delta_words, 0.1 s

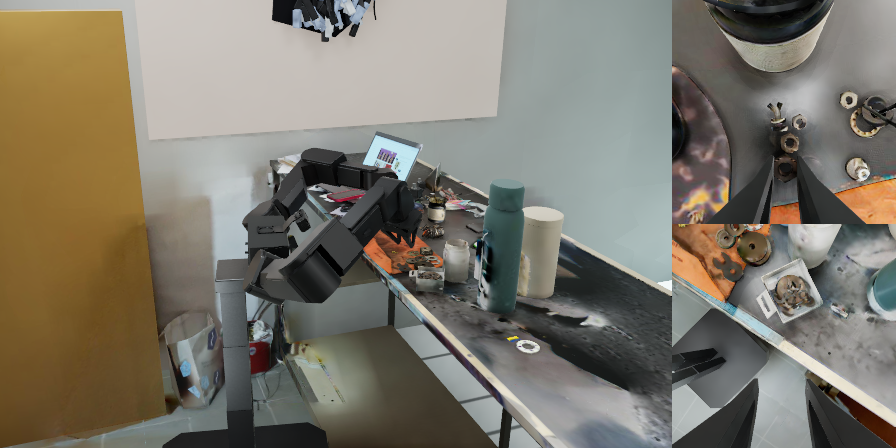R 176 592 1491, 26 90 34, 79 0 -61, 36. L 254 741 2082, 44 90 6, 14 0 -99, 17. Base. Camera 756, 0 34 94, 100 0 0

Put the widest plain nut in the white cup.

R right 0 close 1 L left 1 up 9 near 1 tipaway 0 close 7 B500500500
